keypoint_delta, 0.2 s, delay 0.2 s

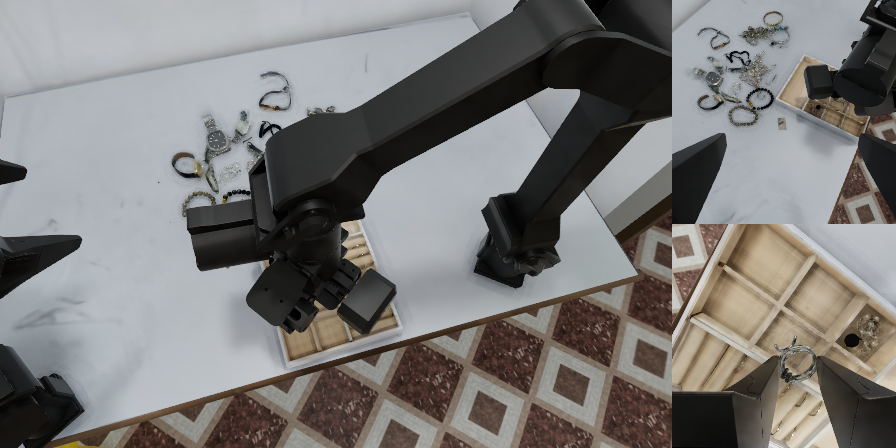R -23 503 183, 0 100 1, -79 -1 61, 22. L -231 272 160, 49 73 48, 71 -1 -70, 86. Camera 555, 0 88 47, 100 0 0

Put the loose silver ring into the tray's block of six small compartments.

R502510497497501504504501497 L500500500500500500500500500
